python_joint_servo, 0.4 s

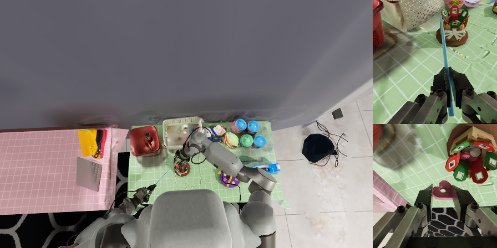R joints -34 69 -27 83 144 -18 72, 337 63 134, -22 42 -88, -49 -83 -27, 29. L joints 94 -37 3 -89 -25 -23 11, 217 197 93, 56 -60 -57, -69 -72 6, 4. Camera 69 -4 1486, 36 0 -93, -4 -100 -1
right.servo_j([-0.585, 1.204, -0.478, 1.441, 2.521, -0.316, 1.252])
right.gripper.move(0.029)
left.servo_j([1.636, -0.652, 0.050, -1.545, -0.443, -0.407, 0.187])
left.gripper.move(0.004)

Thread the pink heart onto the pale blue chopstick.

right.servo_j([-0.553, 1.208, -0.484, 1.382, 2.622, -0.224, 1.297])
right.gripper.move(0.001)
left.servo_j([1.587, -0.701, 0.101, -1.514, -0.289, -0.372, 0.161])
left.gripper.move(0.000)
